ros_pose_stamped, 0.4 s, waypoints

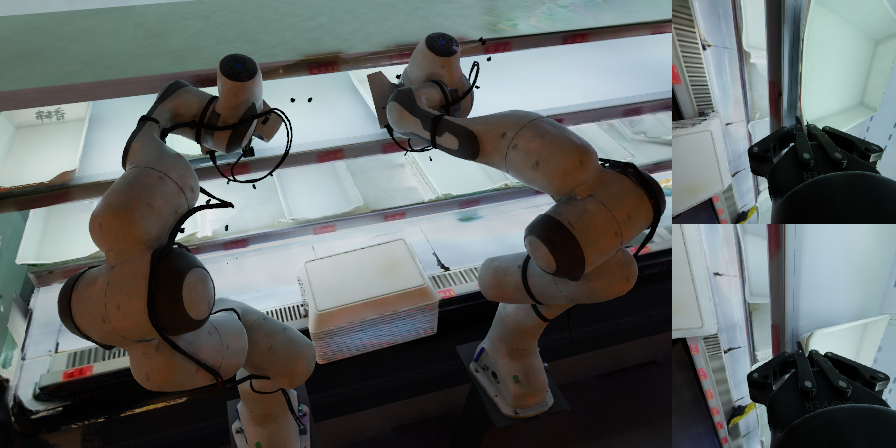R 477 -138 488, 54 3 -84, 84 0 54, 6. L 480 256 488, 55 1 -84, 84 2 55, 6. Camera -560 295 1135, 72 -19 -67, -26 -97 0
right_pose: {position: {x: 0.4769, y: -0.1378, z: 0.4884}, orientation: {x: 0.677, y: 0.680, z: 0.211, w: 0.187}}
right_gripper: {position: 0.0057}
left_pose: {position: {x: 0.4804, y: 0.2559, z: 0.4884}, orientation: {x: 0.669, y: 0.686, z: 0.204, w: 0.201}}
left_gripper: {position: 0.0063}

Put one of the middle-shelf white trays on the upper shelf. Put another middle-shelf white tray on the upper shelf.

right_pose: {position: {x: 0.4852, y: -0.1451, z: 0.4880}, orientation: {x: 0.674, y: 0.674, z: 0.214, w: 0.211}}
right_gripper: {position: 0.0000}
left_pose: {position: {x: 0.4858, y: 0.2530, z: 0.4889}, orientation: {x: 0.675, y: 0.674, z: 0.214, w: 0.211}}
left_gripper: {position: 0.0000}
